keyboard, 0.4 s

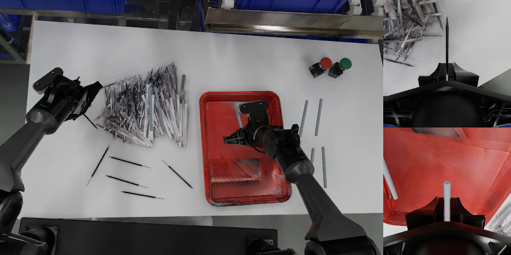R 263 794 173, -7 95 30, -98 0 -22, 8. L -209 800 229, -15 98 15, -72 0 -69, 2. Camera 863, 13 97 22, 99 -14 0

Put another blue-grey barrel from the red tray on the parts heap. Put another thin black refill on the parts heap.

R> r1 x8 L> x2
